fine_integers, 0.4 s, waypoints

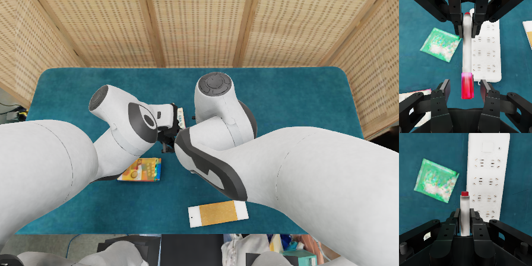R 410 -22 140, 0 -1 -100, -100 -7 0, 13. L 406 77 134, 4 -50 -87, -100 -8 0, 45. Camera 146 -6 854, 37 3 -93, 7 -100 0
41022,-2210,14001,22890,-21372,93,1331,40552,7732,13408,20087,-18584,5433,4507

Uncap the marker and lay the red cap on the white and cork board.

41034,-2206,13985,22888,-21369,93,40,40460,7712,13353,20100,-18572,5420,493
